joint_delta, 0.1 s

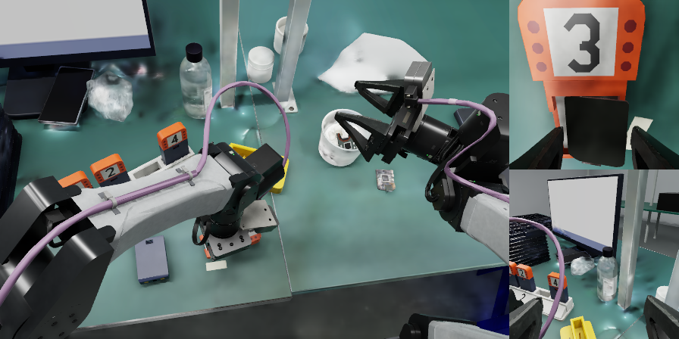R joints -15 73 32 41 -65 0, 343 -243 279, 64 76 0, 76 -64 0, 68. L joints -55 130 100 -62 -1 21, 245 -32 28, -1 5 -100, -97 -24 0, 45. Camera -1 -1 707, 49 -15 -86, -16 -98 8

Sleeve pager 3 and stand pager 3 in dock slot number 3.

R500500500500500500501 L511499499522502498499
